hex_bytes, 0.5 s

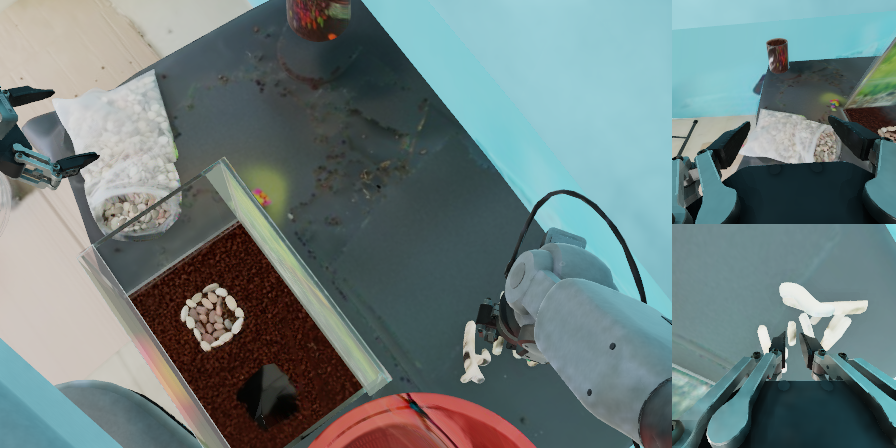R 210 1083 208, 0 100 0, 95 0 -30, 23. L -319 959 455, 65 58 49, 60 0 -80, 100. Camera 1096, 0 95 32, 100 0 0

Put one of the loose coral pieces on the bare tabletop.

80D8067FD8038007EDFFF800800800800800800000
